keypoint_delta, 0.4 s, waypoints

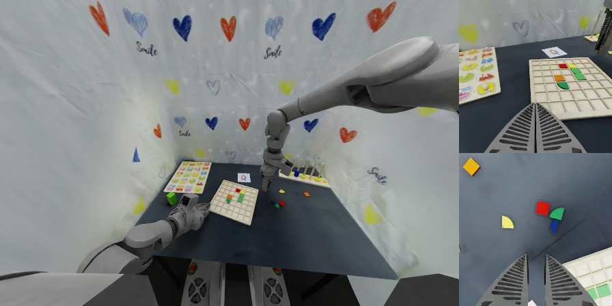R 202 542 494, 1 100 0, -66 1 -75, 31. L -105 556 391, 35 58 74, 90 1 -43, 0. Base. Camera 582, 0 54 84, 100 0 0

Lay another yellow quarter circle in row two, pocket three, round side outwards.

R586513502482500511518499482 L500500500500500500500500500 B500500500
